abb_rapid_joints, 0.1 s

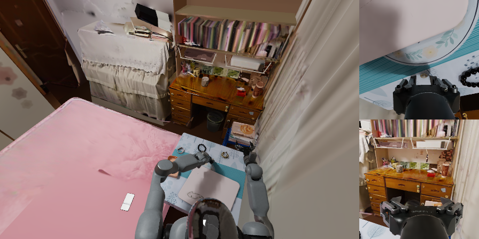R joints -59 64 34 103 28 -34 5, 654 -394 281, 97 -9 -24, -9 -100 0, 102. L joints -2 -87 81 -52 88 -24 6, 620 -181 14, 37 -46 -81, 77 64 -1, 36. Camera -46 66 1332, 66 4 -75, 2 -100 -3
T_ROB_R: MoveAbsJ [-59.5,63.6,34.2,102.5,27.7,-34.5,5.5], vmax, fine, tool0;
T_ROB_R: g_MoveTo 101.8;
T_ROB_L: MoveAbsJ [-2.5,-86.8,81.1,-52.3,87.6,-24.2,6.1], vmax, fine, tool0;
T_ROB_L: g_MoveTo 36.1;

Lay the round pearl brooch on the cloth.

T_ROB_L: MoveAbsJ [-2.2,-87.1,81.3,-51.4,87.9,-24.1,5.8], vmax, fine, tool0;
T_ROB_L: g_MoveTo 32.0;
